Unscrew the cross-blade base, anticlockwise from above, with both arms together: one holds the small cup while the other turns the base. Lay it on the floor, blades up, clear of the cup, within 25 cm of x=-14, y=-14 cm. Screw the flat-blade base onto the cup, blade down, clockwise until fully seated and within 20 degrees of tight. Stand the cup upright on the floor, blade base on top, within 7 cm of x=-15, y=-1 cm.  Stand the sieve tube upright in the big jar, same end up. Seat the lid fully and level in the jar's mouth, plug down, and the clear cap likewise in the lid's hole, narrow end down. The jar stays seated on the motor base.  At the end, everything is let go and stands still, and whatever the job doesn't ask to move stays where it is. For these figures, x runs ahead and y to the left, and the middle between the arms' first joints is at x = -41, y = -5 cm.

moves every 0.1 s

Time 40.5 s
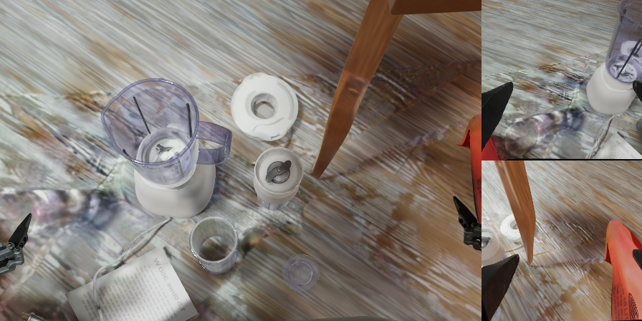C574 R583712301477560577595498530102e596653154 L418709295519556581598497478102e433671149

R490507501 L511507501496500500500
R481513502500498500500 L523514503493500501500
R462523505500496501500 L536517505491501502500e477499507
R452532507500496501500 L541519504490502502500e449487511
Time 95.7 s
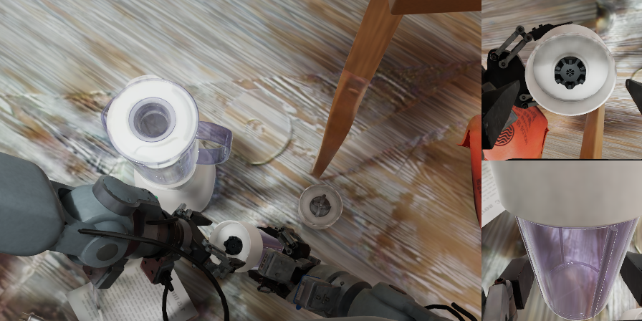C574 R502779289439566544537474589069e611686209 L493752287553585505443532576092e396619287

R471521506494495523490 L456472494500499500509
R462528507492493531490 L456479493500500500509e460475460
R473540506494492527490 L463490493499500501507e469486467
R485547503497492520490 L474495497
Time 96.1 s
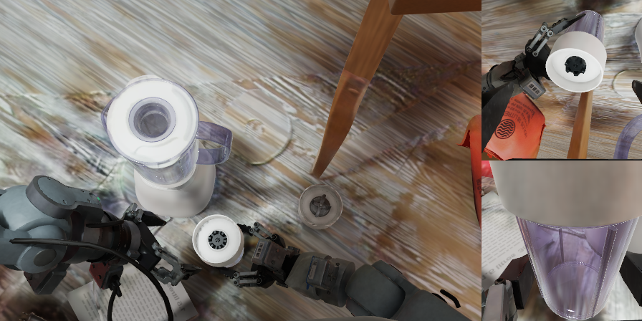C574 R486786291413538531532497595069e598696217 L478745284553585505443531576100e383609274

R497542500498496509490 L487498498
R504534501499499501490 L495500498
R504517500499500500534
R501507501499500500534e492504500
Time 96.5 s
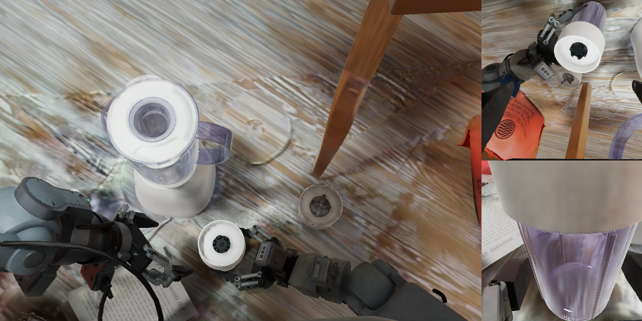C574 R486796291410534528529499596082e589701223 L476745284553585505442531576100e382608272

R501502501500500500527e495502497
R501502500500501500510
R510497495
R518490493
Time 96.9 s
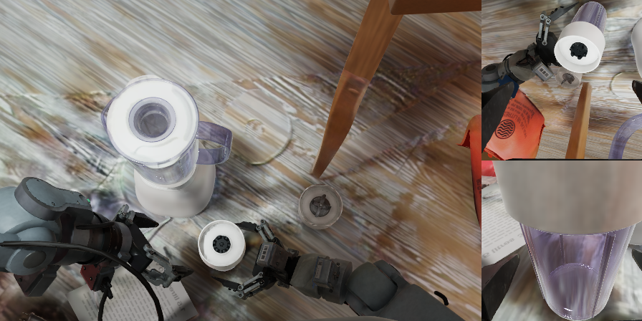C574 R488795290410533528530500595101e590700221 L476745284553585505442531575100e382608272

R530482490
R535475489
R530478489
R521483493
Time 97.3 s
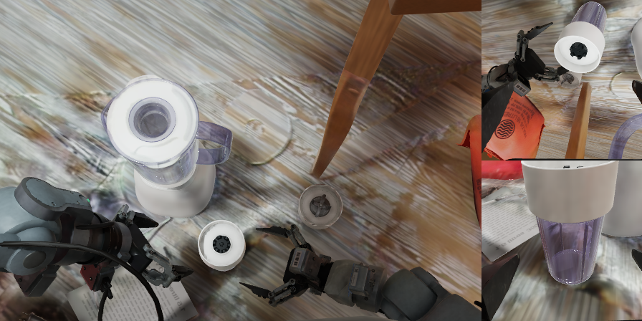C574 R501787286410534528530499595101e601694216 L476745284553585505442531575100e382608272

R508491496
R503497499e500499494
hold
hold
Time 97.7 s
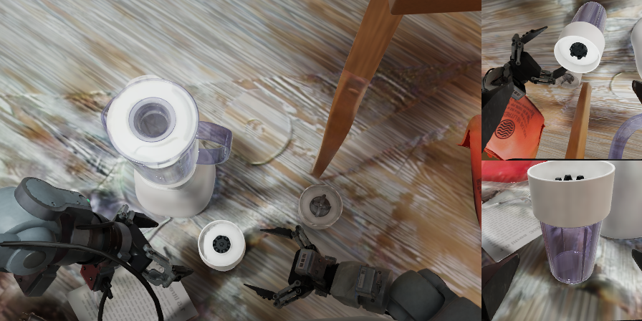C574 R502786286410533529530500595101e603693214 L476745284553585505442531575100e382608272

hold
hold
hold
hold
